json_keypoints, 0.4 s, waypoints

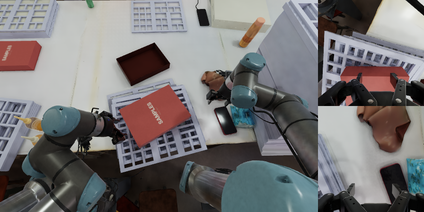R 411 -338 106, -10 3 -100, -20 -98 -1, 84. L 292 154 166, 14 -30 -94, 88 47 -2, 68. Camera 133 19 804, 37 -6 -93, -7 -100 4
{"right": {"points": [422.1, -341.2, 225.2, 421.2, -287.1, 106.1, 400.1, -389.2, 105.5]}, "left": {"points": [274.9, 189.5, 279.3, 330.7, 174.4, 165.3, 252.7, 133.1, 166.7]}}

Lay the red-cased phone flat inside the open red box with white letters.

{"right": {"points": [380.5, -408.8, 189.2, 372.5, -356.1, 69.1, 389.7, -461.8, 69.3]}, "left": {"points": [274.9, 189.3, 280.1, 331.0, 174.1, 166.2, 252.8, 132.8, 167.5]}}
